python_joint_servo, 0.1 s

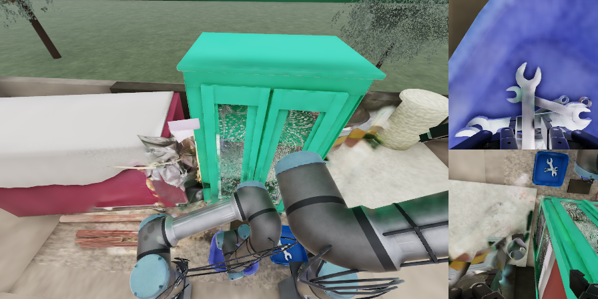R joints 1 -115 75 -52 -61 -89, 267 -529 996, 49 -1 -87, -1 100 -2, 88. L joints 15 -13 120 -190 -93 -194, 211 -14 35, -8 12 -99, -87 -49 1, 34. Camera -83 63 1327, 68 0 -73, 0 -100 0
right.servo_j([0.011, -2.004, 1.316, -0.902, -1.061, -1.561])
right.gripper.move(0.088)
left.servo_j([0.263, -0.227, 2.097, -3.310, -1.618, -3.389])
left.gripper.move(0.034)

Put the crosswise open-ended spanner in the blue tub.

left.servo_j([0.264, -0.217, 2.088, -3.312, -1.619, -3.395])
left.gripper.move(0.000)
